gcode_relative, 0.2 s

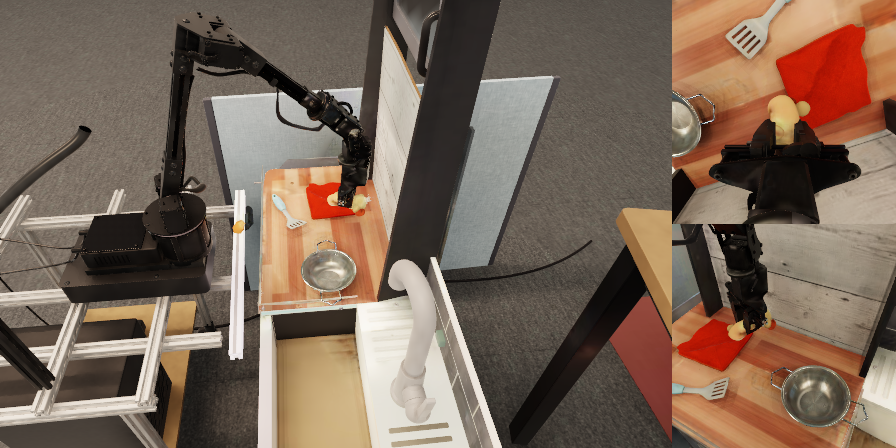R 293 84 65, -1 1 -100, 36 93 0, 20. Camera 197 -549 628, 8 71 -70, 99 -11 1

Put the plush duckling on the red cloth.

G91 G1 X-7.6 Y25.6 Z-1.3 A-0.1 B0.0 C-5.2 S0.0
